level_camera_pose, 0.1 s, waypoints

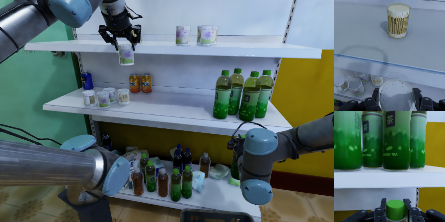R 320 410 648, 28 6 96, 96 0 -28, 31. L -157 51 723, -1 70 72, 100 0 1, 58. Camera 908, 0 40 92, 100 1 0
R580603412528506596596500472031 L461513431499570572600500501058

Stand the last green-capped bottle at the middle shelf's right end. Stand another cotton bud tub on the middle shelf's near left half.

R584575400522507597598500478000 L456536435496570572600500506018
